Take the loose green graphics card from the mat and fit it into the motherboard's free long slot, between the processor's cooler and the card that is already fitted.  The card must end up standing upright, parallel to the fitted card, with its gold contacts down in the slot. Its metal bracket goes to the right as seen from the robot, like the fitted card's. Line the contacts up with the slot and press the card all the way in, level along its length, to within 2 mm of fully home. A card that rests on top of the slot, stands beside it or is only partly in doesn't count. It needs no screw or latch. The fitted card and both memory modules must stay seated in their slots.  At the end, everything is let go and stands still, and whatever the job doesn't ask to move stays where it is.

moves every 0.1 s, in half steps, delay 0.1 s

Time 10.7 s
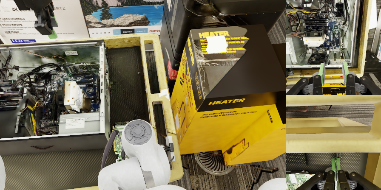C564 R497739297501600500512500401002e537591228 L433655379499600498493502600039e429580260

R504500500
hold
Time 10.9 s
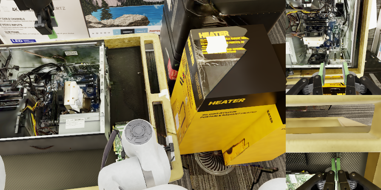C564 R497739297501600500512500401002e537590228 L433655379499600498493502600039e429580260

hold
hold
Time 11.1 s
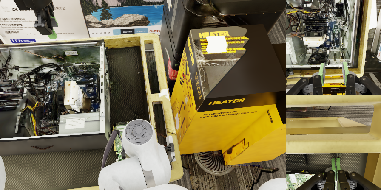C564 R497739297501600500512500401002e537590228 L433655379499600498493502600039e429580260

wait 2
R508472501
R516444501
R522414498
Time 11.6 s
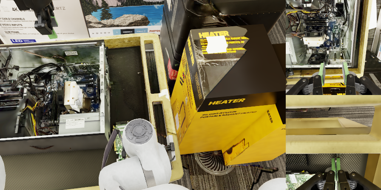C564 R498737298501600501513501401002e538590228 L433655379499600498493502600039e429580260

R523400486
R522392476498502502497
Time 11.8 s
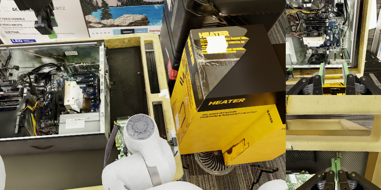C564 R500731301502600503514502401002e543586227 L433655379499600498493502600039e429580260

R516418473e587464465
R516406477500502498497e574486425
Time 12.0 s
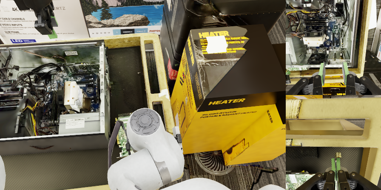C564 R502723300501600501513501401002e551582226 L433655379499600498493502600039e429580260

R514392497509496493497
R511370519519492487497
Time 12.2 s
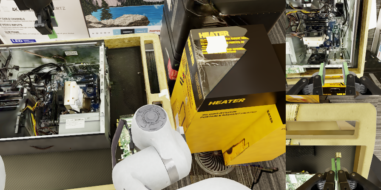C564 R504718297500600497514497401002e558579225 L433655379499600498493502600039e429580260

R504362546534486480497
R499356562544480475497
